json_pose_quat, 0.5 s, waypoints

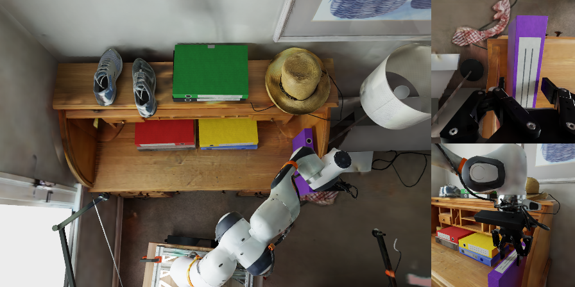R 510 -484 411, 0 -1 -100, -11 99 -1, 60. Camera 261 -41 1794, 24 3 -97, 10 -99 0
{"arm": {"position": [0.510, -0.484, 0.411], "rotation": [0.001, 0.054, -0.999, 0.004], "gripper": 0.060}}

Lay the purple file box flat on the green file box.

{"arm": {"position": [0.508, -0.479, 0.382], "rotation": [-0.001, 0.055, -0.999, 0.001], "gripper": 0.056}}
